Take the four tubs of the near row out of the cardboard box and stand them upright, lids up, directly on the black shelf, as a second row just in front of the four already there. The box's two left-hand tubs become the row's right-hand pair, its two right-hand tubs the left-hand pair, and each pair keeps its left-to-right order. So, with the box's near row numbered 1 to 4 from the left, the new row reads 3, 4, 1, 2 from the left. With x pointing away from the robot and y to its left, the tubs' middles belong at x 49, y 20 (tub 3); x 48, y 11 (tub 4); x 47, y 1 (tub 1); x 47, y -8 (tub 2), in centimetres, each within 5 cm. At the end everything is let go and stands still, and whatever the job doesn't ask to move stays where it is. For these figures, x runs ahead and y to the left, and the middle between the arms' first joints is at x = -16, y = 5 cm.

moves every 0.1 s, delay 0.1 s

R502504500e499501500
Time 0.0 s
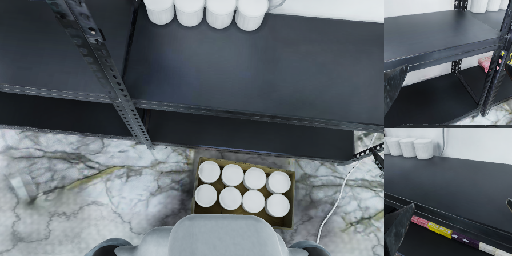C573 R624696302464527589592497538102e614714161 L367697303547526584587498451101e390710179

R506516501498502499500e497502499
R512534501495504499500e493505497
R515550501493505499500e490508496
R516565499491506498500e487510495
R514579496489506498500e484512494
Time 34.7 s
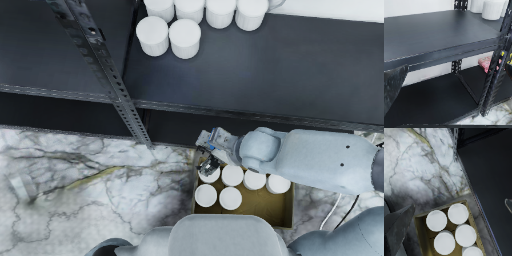C573 R509745302460590518540499592101e594610264 L367697303547526584587498451101e390710179

R506538495497510497500
R506538495498510496500
R505538493498509497500e492530540
R504537492497508498500e500537541
R502537490496508498500
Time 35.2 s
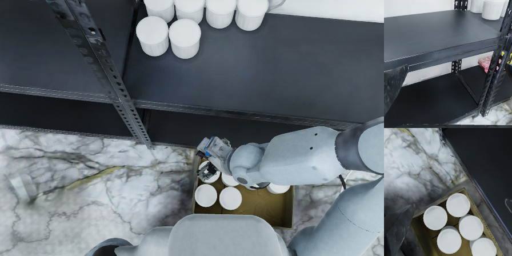C573 R512762302469592523555498583101e586617280 L367697303547526584587498451101e390710179

R502536491498504498500
R502536492e500541532
R505537492499501499500e508547531
R503537488497502500500
R501536488
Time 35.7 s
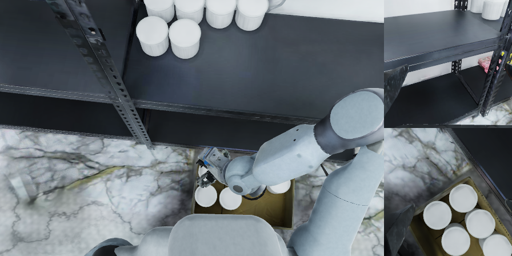C573 R514782297472593522561500579101e585639298 L367697303547526584587498451101e390710179

R503536488499501499500e500546521
R503535486e506551519
R501535483498501499500
R501534483
R501534484499501499500e503550510
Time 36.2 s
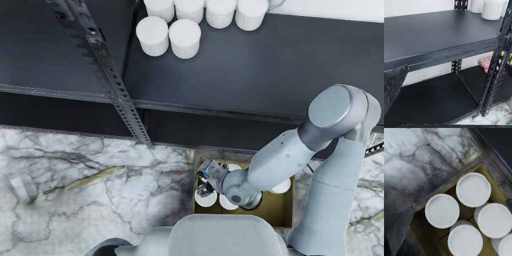C573 R515799290473594521563500578101e583660307 L367697303547526584587498451101e390710179

R502534483e510554507
R501534483498502499500
R501535485
R501534488e502544500
R502531489499501499500e507540497
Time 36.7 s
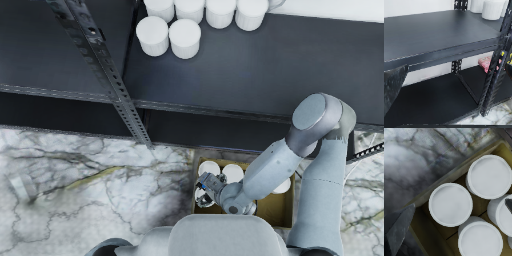C573 R515816282475595520563500577101e582682310 L367697303547526584587498451101e390710179

R502523492
R499518498
R499516501
R500515501
R499512500e502513497
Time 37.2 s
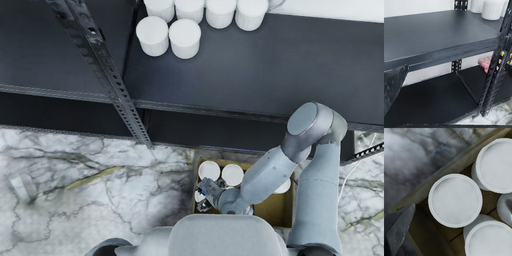C573 R515826279476595520565500576101e583694309 L367697303547526584587498451101e390710179

R499510500e503512497
R500508501
R500507503
R500506502
R500506501
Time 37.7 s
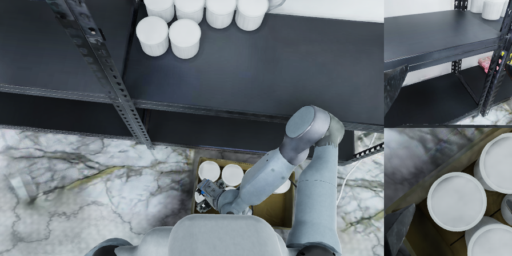C573 R515831279476595520565500576101e583698309 L367697303547526584587498451101e390710179

R500506501
R499505501
R499502501
R498501501
R498500501
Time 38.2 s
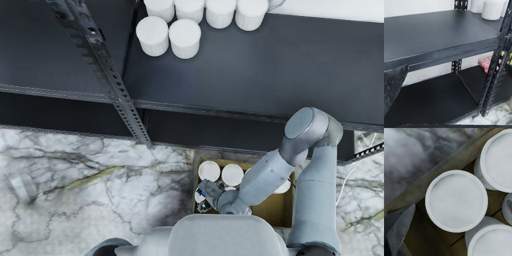C573 R516832279476595520565500576101e583701308 L367697303547526584587498451101e390710179

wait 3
R499514500
R498527498
R501536498
R501537499
R502527501
R502512501500499499460
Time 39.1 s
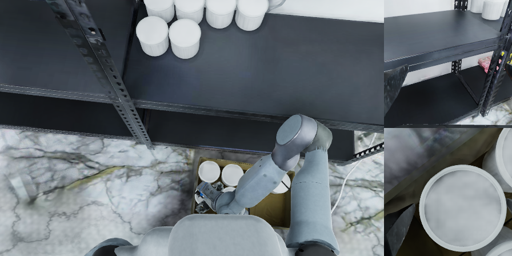C573 R515846278476595520564501577101e580709306 L367697303547526584587498451101e390710179

R501503500500499499460
R500500500500500500460
R500500500500500500460
R501500500500500500460
R501500500500500500460
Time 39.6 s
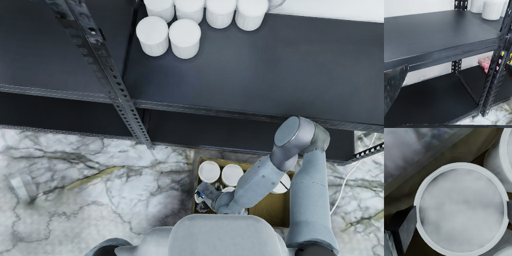C573 R515848279476595520564500577089e579711306 L367697303547526584587498451101e390710179

R501493499
R501486498
R502471497
R502461496
R500450496500494500490
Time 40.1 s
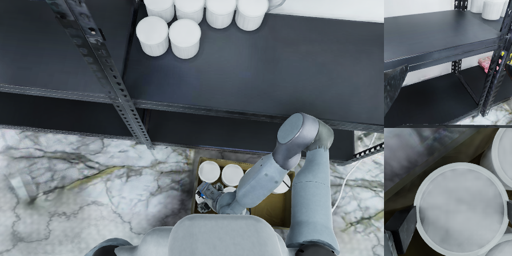C573 R516840278476595520564500577089e581705307 L367697303547526584587498451101e390710179

R500443496500489500490
R500440502500487501490
R500440505500486501490
R501442517501486500490e530437492
R501444524501487500490e535437484
